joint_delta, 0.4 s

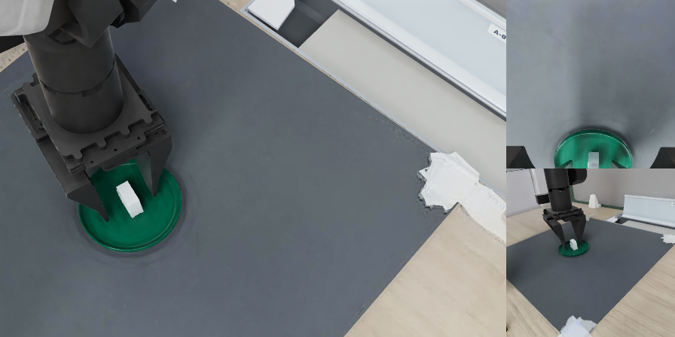R joints 12 99 59 -52 0 -63, 264 17 18, -3 0 -100, 97 -25 -3, 43. Camera 116 -268 661, 33 31 -89, 68 -73 0

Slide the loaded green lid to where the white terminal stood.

R497476557425500497499
